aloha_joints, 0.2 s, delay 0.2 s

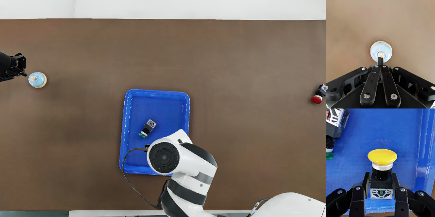R joints -16 23 65 -123 -25 128 75, 375 -7 42, -3 0 -100, -17 -99 0, 38. L joints 0 25 5 -93 -2 119 -32, 668 518 94, -1 0 -100, 68 -73 -1, 1. Camera 446 5 866, 11 -1 -99, -1 -100 1
[-0.006, 0.431, 0.088, -1.627, -0.040, 2.083, -0.564, 0.01, -0.286, 0.408, 1.127, -2.142, -0.437, 2.240, 1.312, 0.44]

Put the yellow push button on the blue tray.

[-0.006, 0.431, 0.088, -1.627, -0.040, 2.083, -0.564, 0.00, -0.245, 0.420, 1.078, -2.163, -0.499, 2.290, 1.369, 0.07]
